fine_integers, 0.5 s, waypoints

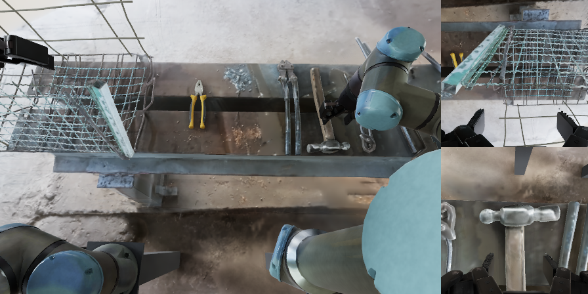R 442 -341 88, 0 0 -100, -3 100 0, 63. L 372 357 413, 45 -1 -89, 2 100 0, 88. Camera 73 -2 763, 38 2 -93, 2 -100 -1
44222,-34053,8770,-529,31390,2,6349,37243,35659,41308,249,26708,-120,8757

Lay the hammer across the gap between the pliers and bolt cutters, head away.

43524,-34504,5160,-537,31402,7,6401,37244,35661,41310,249,26708,-119,8760
